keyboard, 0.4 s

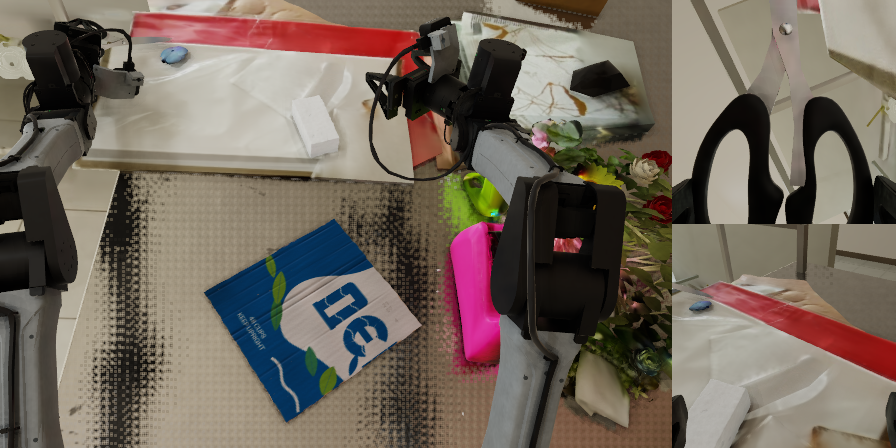R 146 534 637, -62 21 75, 77 1 64, 98. L -387 613 721, -21 20 96, -27 93 -25, 85. Camera 714, 8 84 53, 100 -9 0

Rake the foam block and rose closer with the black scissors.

L> d1 s1 x42
